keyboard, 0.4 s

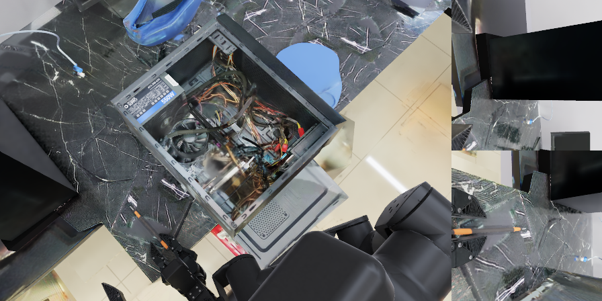R -162 998 95, -59 51 62, 72 0 69, 25. L -313 876 -24, -55 25 80, 82 2 56, 108. Camera 1014, 0 95 32, 100 0 0

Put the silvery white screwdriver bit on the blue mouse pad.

R> r21 w1
